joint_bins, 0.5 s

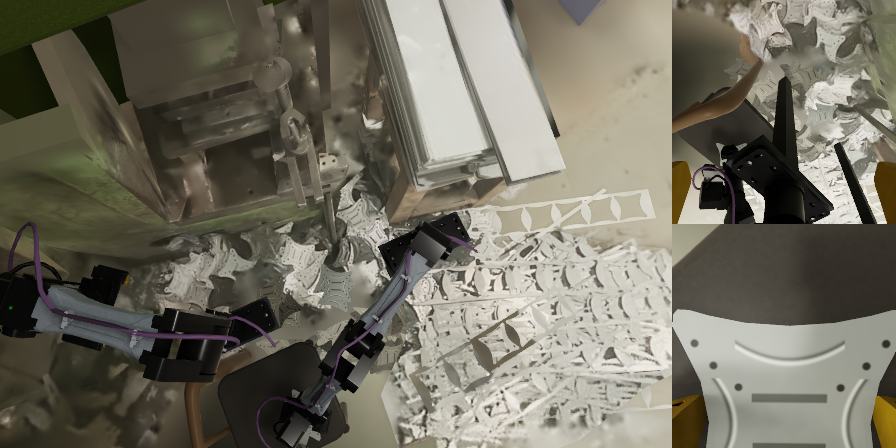R joints 120 191 139 -19 -7 -20, -296 215 388, -26 21 -94, 63 78 0, 83. L joints 52 76 71 -86 0 0, 124 407 880, -1 0 -100, 78 -62 0, 93. Camera -72 17 1759, 19 -8 -98, -41 -91 0

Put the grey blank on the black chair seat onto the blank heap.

127 90 79 140 128 127 180 128 128 128 128 128 128 255
